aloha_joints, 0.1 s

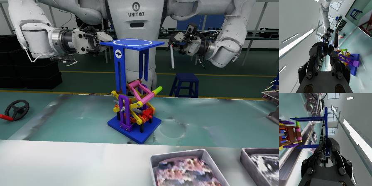R joints -139 37 119 -106 -80 35 -43, 396 -74 330, 10 100 0, 0 0 100, 6. L joints 15 -4 16 -116 85 22 68, 244 155 312, -1 -98 22, -40 -20 -89, 16. Camera 844 18 394, -87 0 -49, 0 100 0
[0.262, -0.075, 0.284, -2.028, 1.491, 0.382, 1.190, 0.13, -2.431, 0.650, 2.080, -1.853, -1.395, 0.615, -0.759, 0.05]

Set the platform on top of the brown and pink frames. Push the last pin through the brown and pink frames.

[0.223, -0.087, 0.255, -2.036, 1.628, 0.343, 1.169, 0.00, -2.431, 0.650, 2.080, -1.853, -1.395, 0.614, -0.759, 0.00]
